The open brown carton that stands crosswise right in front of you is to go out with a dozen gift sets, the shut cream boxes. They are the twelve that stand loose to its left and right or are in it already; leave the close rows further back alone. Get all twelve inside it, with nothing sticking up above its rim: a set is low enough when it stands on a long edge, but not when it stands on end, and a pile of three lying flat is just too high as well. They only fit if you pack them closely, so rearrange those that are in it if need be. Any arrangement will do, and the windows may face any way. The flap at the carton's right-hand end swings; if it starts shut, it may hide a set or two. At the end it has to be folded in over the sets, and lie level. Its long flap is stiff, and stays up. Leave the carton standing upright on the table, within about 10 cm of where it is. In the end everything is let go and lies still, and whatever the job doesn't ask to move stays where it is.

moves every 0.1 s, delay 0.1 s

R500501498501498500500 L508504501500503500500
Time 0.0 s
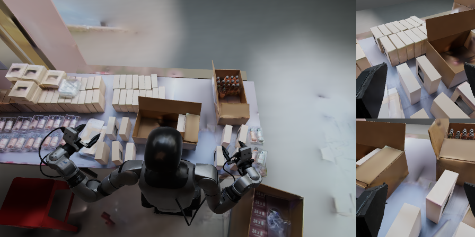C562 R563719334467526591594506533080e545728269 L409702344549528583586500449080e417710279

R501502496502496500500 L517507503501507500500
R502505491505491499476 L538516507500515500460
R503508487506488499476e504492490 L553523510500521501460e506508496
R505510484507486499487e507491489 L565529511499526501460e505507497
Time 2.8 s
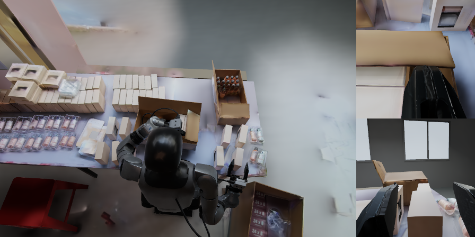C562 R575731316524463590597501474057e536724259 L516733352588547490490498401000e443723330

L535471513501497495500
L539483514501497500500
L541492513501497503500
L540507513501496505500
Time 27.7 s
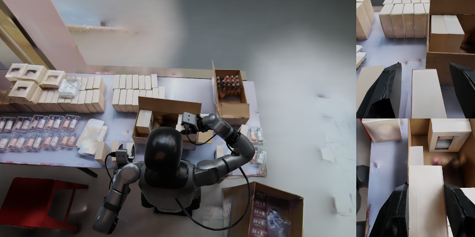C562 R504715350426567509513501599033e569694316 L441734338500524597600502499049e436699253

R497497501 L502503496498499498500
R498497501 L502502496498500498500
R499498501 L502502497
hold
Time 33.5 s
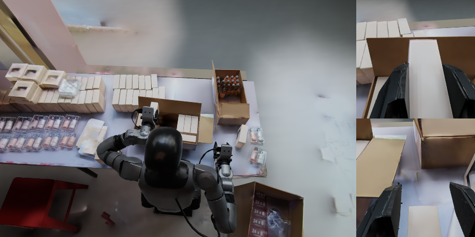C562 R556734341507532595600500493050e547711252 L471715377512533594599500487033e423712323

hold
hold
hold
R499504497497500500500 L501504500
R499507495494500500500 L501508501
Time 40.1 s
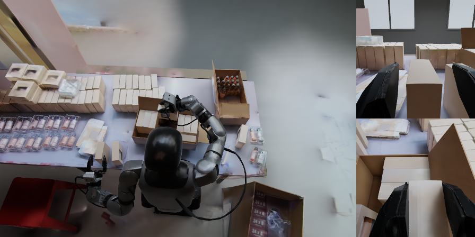C562 R478723381415551514515496599033e544700337 L406738325501471596600499498055e443729269

R496540492509498500490 L498517499
R495538492509498499490 L498510499
R497532496507499499490 L499504500499500500460
R497527498505499499490 L499501501499500500460
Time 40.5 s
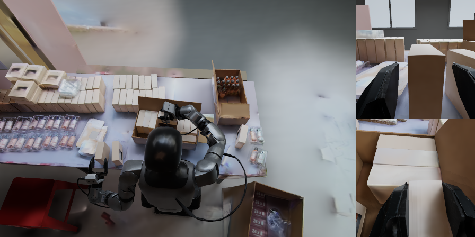C562 R477736379415550518514487598033e544707334 L405742324501472596600499499042e442731272

R498519501 L500499501499501500460
R499513502 L500499502500501500467
R499508500 L501498503500501500467
R499506499 L501496503500501500467e496495494
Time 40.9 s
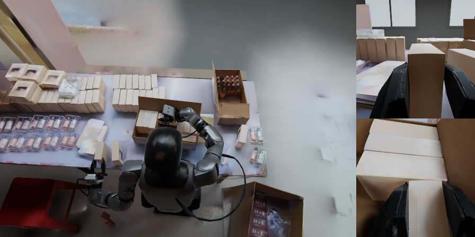C562 R477740381415549519513484598033e542709334 L405742324500472596600500499033e442730271

R500506498 L501489504e495491489
R500505498 L501483505501502500490
R500503498499500499514 L500474519501510502490
R500500498499500499508 L498470531500516503490
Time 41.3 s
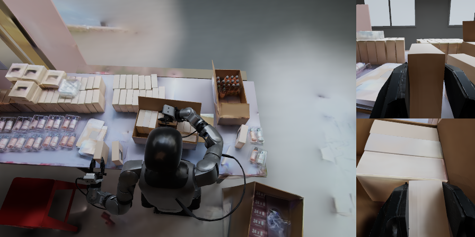C562 R477740381415549519513484598034e542709334 L405737326504473596600501496033e439727270

R500491496499500499506 L500468545499525504490
R500482495 L504471550498529504490
R505480490498505499500 L512471552496532504490
R510483486497510497500 L517470549496531504490
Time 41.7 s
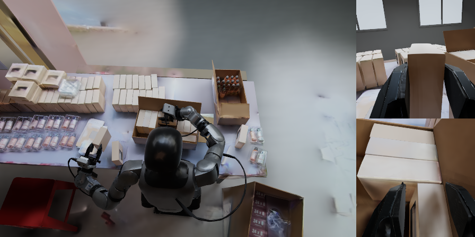C562 R478735381417551522515483597041e546707333 L407725343538476589592508463033e427722276

R523490487495519495500 L528471545494531504490
R531496487493525494500 L535471542493531504490
R540499487492529494516 L546474536492530505490
R546500489492530495516e520512479 L553473534492529507490
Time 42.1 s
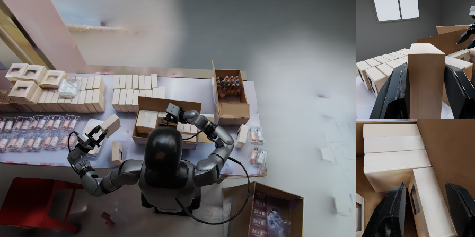C562 R489731378430558542542485590047e555706328 L419715357571486570571509430033e417715288

R551499489493530497509e519516475 L559478528490527509490
R557498492494531499500 L562479526490526510490
R562496493496531500500 L564483521490523513490
R564498493496531502500 L564486518490521514490
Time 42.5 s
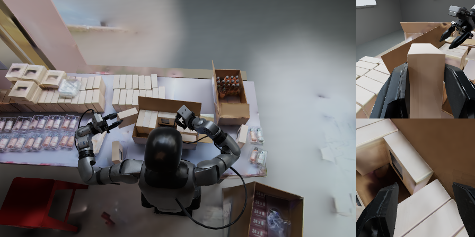C562 R509731375452563561573489567056e562710318 L442708366590503543543508410033e413707299

R565498493498530503500 L560491513490518517490
R566500493499528504500 L556493511491516517490
R568499495501527504500 L549499509491513519490
R568497497502527505500e510503461 L545504508491511520490
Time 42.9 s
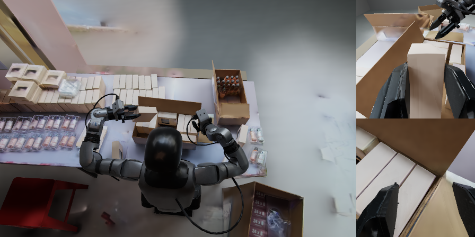C562 R534732372476563573593493537056e568711305 L464704369595525520519506402033e414699313

R569499496503526504500e506505463 L540507507493509522490
R571499496504526504500 L539511506493508524490
R576503494503526502500 L537511506495507527490
R578501495504526502500 L536514506495506530490
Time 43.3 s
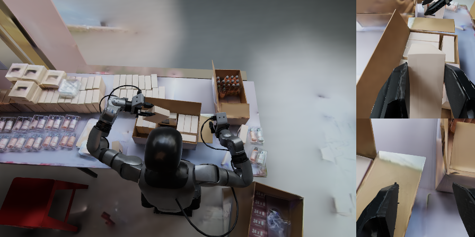C562 R558732369497560580600497506056e570712292 L480706369587550504503503400033e422695327

R578504493504525502500 L532516507497506534490
R578506490504525502500 L529517508499505536490
R567506490503521501500 L522521510500503538490
R555507489502517500500 L518520511502502539490
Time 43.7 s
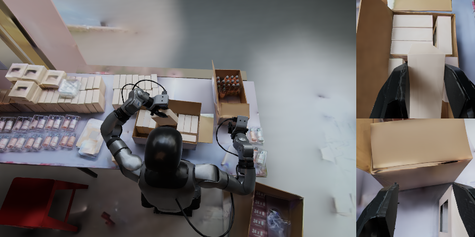C562 R583732367519555581597501477056e570712286 L493713368559580493489499401033e436688340

R532506492500509499500 L510516512504500533490
R516506493499504499500 L506513511505500528490
R505506495 L500503512505498516490
R503505495 L499495511506497507490e510485499
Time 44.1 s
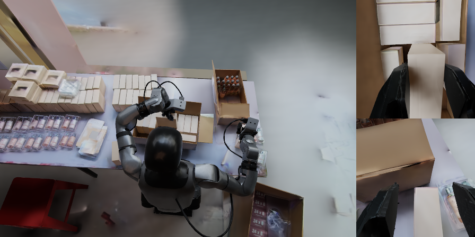C562 R590732366525553581595501470056e569712285 L497721368527596491484495401033e449682345

R502506495 L498489511506497501490e501487497
R502506495 L501488507505498499490
R501504496 L502488507505499499490
R500503498 L501487508505498499490
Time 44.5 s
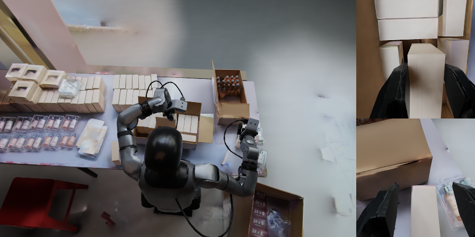C562 R591733364525554580595500470056e569712285 L496721369525596492486496401033e451680345

R499502499 L501489507504498499490
L501493505503499499490
L501496503
L500498501
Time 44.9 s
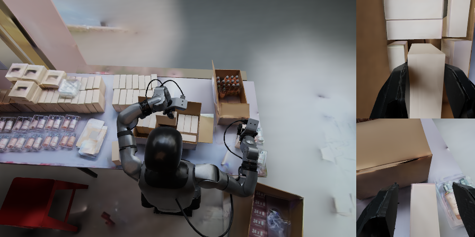C562 R591733364525555580595500470056e569712285 L497719370526596496487499401033e451679345

hold
hold
hold
hold
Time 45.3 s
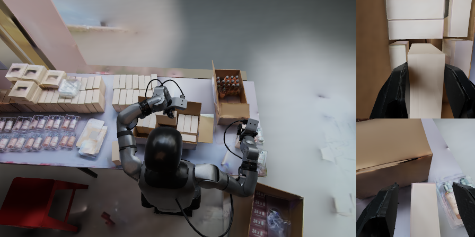C562 R591734364525555580595500470056e569712285 L496719370527596496487500401033e451679345

R500504500498500501500
R500508500496501501500
R501518500493501502500 L499504499
R501526499490501503500 L498509498501499500490
R501526498490500503500 L498520497503499500490
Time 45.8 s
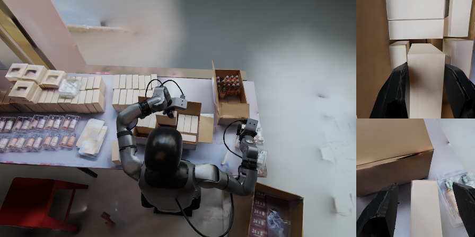C562 R591738365525560576595500469056e570712286 L496719371527596498487501401033e450680345

R501521498492500503500 L499530495504499500490e491514501
R500512499496500502500 L501537493506500499490e490520501
R500506499 L501540492506500499490
R500501500499500500460 L501542492506500500490
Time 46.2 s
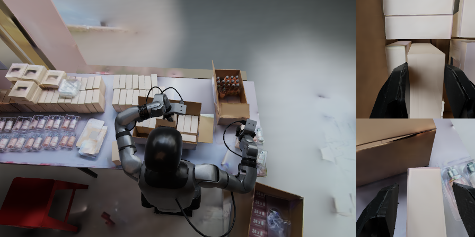C562 R591743364523565572595500469056e570712288 L495731369527596504488508401033e447686345

R500500500499500500460 L502537494507501499490
R500499500499500500460 L502529499506501499490
R500499500500500500468 L502523503505501499490
R500495500500500500468 L502514507503500500490
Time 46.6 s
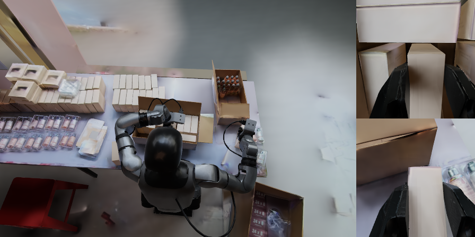C562 R591743364523566572595500469033e570711288 L496742368528595511489515402033e446693345

R500491501500500500468 L502510506
R494480501500498500490 L501506504
R488470503501496501490 L500504502
R475462504501491501490 L500503499
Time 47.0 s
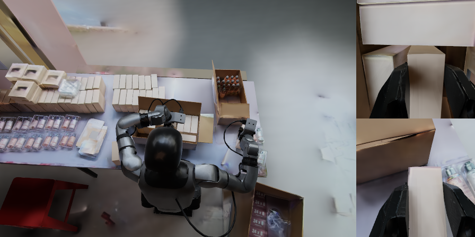C562 R590739364522567571596498471033e571709289 L496744370528595512489516402033e446695345

R467460503501488502490 L501502498
R458460502501484502490 L501500498500501500514
R455461502501483502490 L500499498500501500508
R452465500501481501490 L500490499500501500506
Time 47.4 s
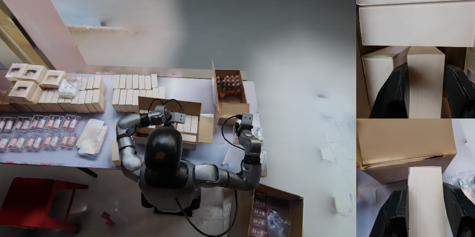C562 R578726365510567574599499487033e573704291 L496744370528595512488516402042e446694345

R451468499501479501490 L500482499
R449473498502478502490 L495479497498498498500
R448475498502477502490 L491480494497495495500
R447480497502476503490 L478488490496489489500
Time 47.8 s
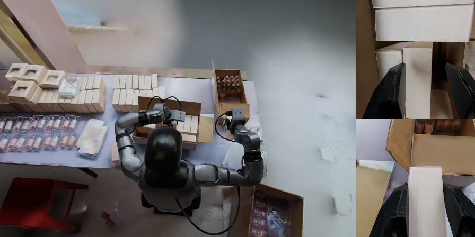C562 R561715366491565576599499513033e574698294 L494737371530595513491516402041e442693343

R447484496501475502490e502481508 L470494487496484483500
R447489496500475502490e501482509 L463499487498479481515
R447489497501475502490 L468496488501478480515
R446492497501476504490 L469495490503477482509
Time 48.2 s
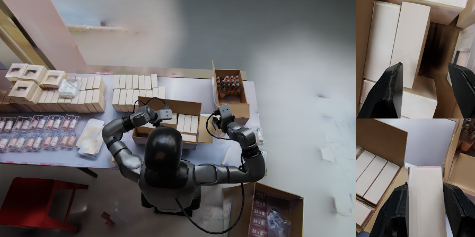C562 R543709366469563571591498542033e575693298 L480738367543588519519511402054e428698334

R449497496500477503490 L470493492505477482500
R451500496499477502490 L473491493507478484500e477521455
R452502497499477502490 L474490495508478485500e481519454
R452506497498477501490 L473488497510477486500
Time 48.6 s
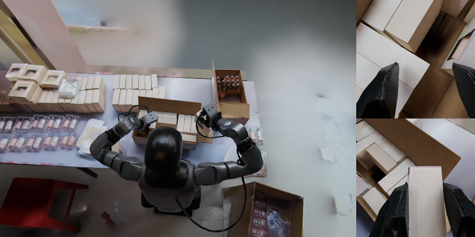C562 R524707365447561559574499567033e573692307 L469739364551579535549507413055e418706317

R452508496498477500490 L469489496510475487500
R452509497498478499490 L468488495512474488500
R452509497498479499490 L466488495514472488500
R453510498498480498490 L462488492515471490500
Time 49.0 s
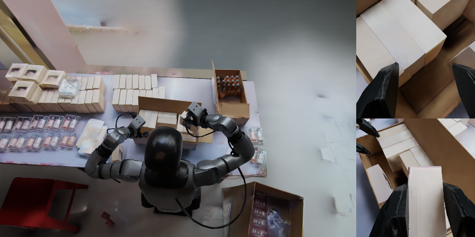C562 R506709364432561541551500586033e566694319 L457738361547567558576504435055e416713298

R453510499499479498490 L458491489515469492500
R452511499499480497490 L454491486516468494500
R451511500500480497490 L454493483516468495500e534506438
R456510500500483497490 L453493479516469497500e540500443
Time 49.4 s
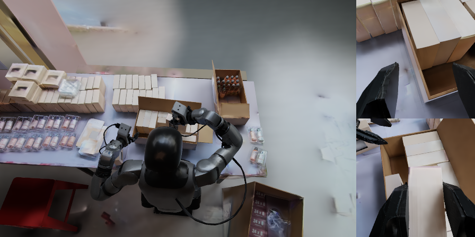C562 R488713362425563520526501596033e557695330 L440737357524550583596501471055e425720277

R460509501500485497490 L454494477516469498500
R474505502500491498490 L460494477514473499500
R484500502501495499490 L466496477511477500500
R494498502 L480499483506487501500
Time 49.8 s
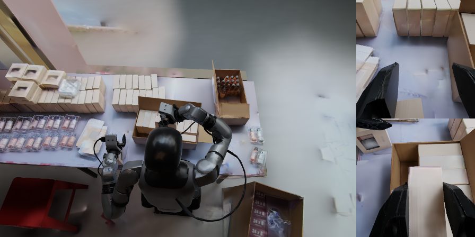C562 R479717363426566510514501599033e549694336 L424735350492533594600500509055e438722263

R495495501 L491500489503494500500e507490489
R496494501 L501501495e498490492
R496494501 L504503496
R496494501 L506503497
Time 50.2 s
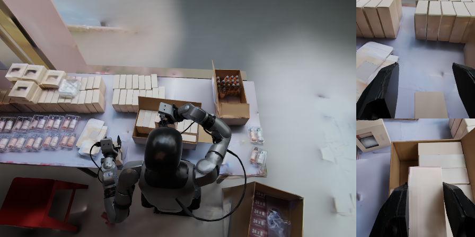C562 R479716363426566509514501599033e548694336 L420734349486529595599501515055e441721260

R497495501 L506504496498501498500
R498497500 L506504497498501499500
R499498500 L506504496497501499500
L505502498
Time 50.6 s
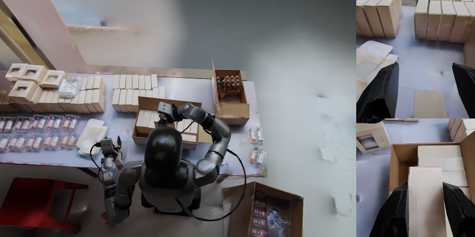C562 R478716363426566510513500599033e548694337 L421734348486530594599500515055e441720260

L504501499
L502501499
hold
hold
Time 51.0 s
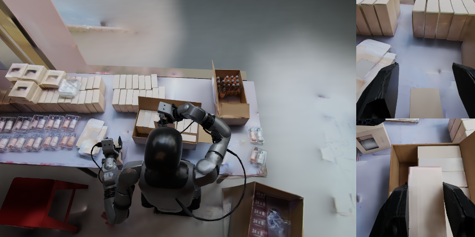C562 R478715363425566510513500599033e548694337 L421735348486531594599500514055e441720260

hold
hold
R499502500 L500504497497500499500
R499504500 L501507495495500499500
R500511500500500501490 L501515492489500498500
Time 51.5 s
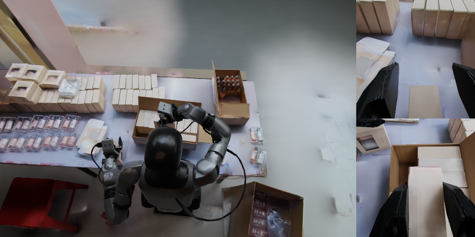C562 R477715363425565510513500599033e548695336 L422736347487534593599500514055e440719259

R501517500 L501521491485500498500
R502523499 L500520493486500498500
R501525500 L499515496490499498500e485492502
R500533498 L498508498495499499500e488492501
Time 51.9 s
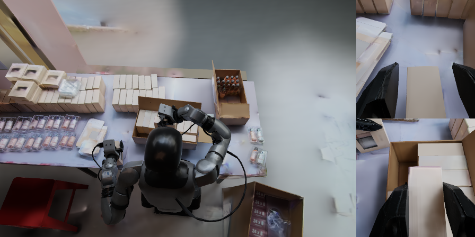C562 R478721363424565510513501599033e548698335 L422742345488548587599501513055e437717260

R499538498 L499504499
R499540498 L498501500500499499460
R499538499 L498499500500499500460
R500532499 L498499500500499500460
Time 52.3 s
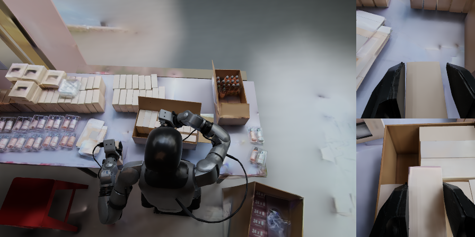C562 R477734363424565510513501599033e549705333 L423743344489550586599500513033e435715260

R500527499 L498498500500499500467
R500518499 L498493500500500500467e492490499
R500514498 L499488501500500501467e490487499
R500509497 L501477507504505501490
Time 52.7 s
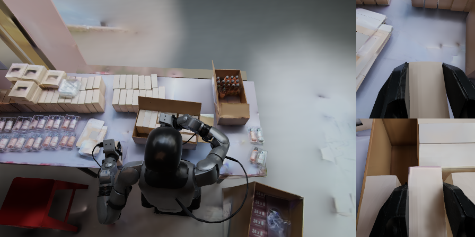C562 R478740364425565511514499599033e548708331 L422742344488552585599500513033e433713260

R500506496 L502467513507508501490
R500503496 L504462519510514501490
R500503496 L506460523512519501490
R500500497499499500514 L507462523514521501490
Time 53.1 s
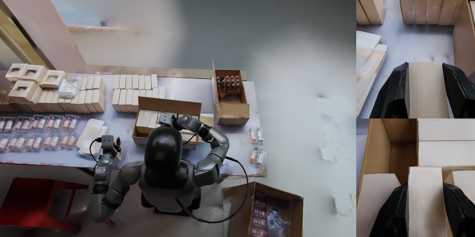C562 R477741364425565511514499599033e548708331 L425731349503544590600500497033e427709262

R500498497499499500508 L507463521514522501490
R503490496499501500506 L510466518513523500490e484494515
R506483497499503500500 L511468516513524501490
R521482496498511500500 L512470514512525500490
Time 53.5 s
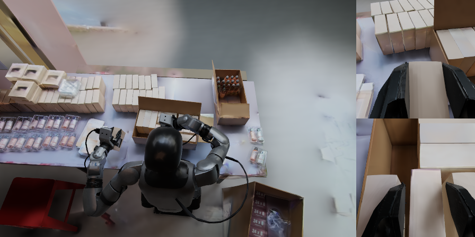C562 R478738363425564512515499599041e551708330 L430721356530532590595501468033e421708268

R533485494497518501500 L513471513512525499490
R547488489497525501500e531514469 L514475510509526498490
R555489488497528500500e530516462 L516477509508526498490
R562489488498528499460 L518479507507527498490
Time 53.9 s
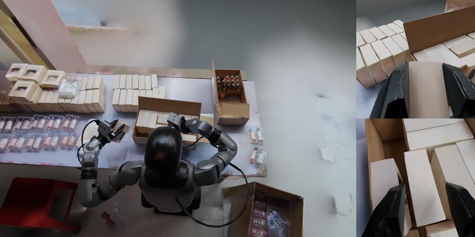C562 R493734360430564530542503591041e559709321 L437713360559522577579504439033e416706277

R566487490499526498460 L519479506506527498490
R563489488499522499474 L520482504504528498490
R559489488499519500494 L521484503503528498490
R554491490500516501500 L522487502501527499490
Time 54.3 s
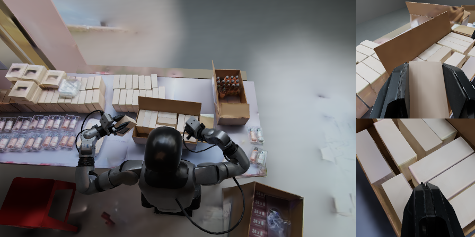C562 R517732356444567549568503574000e569708303 L446707361583518553552506415033e412704289

R549491493502514502500 L523490501500526500490
R549493496505512503500 L523494500499524503490
R553495497506511502500 L523498499498523504490
R556502497509509504500 L523502498497520507490
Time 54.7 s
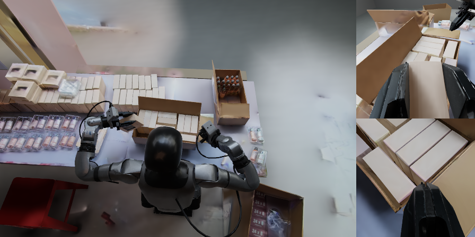C562 R534731351449564558578506562000e571706285 L455705360595522523522506403033e411699301

R558506499512508505500 L522507497496518508490
R549517501516505507500 L523514496495517512490
R539525500517501507500 L524518496495515516490
R521535500516497509500 L522524495494512518490
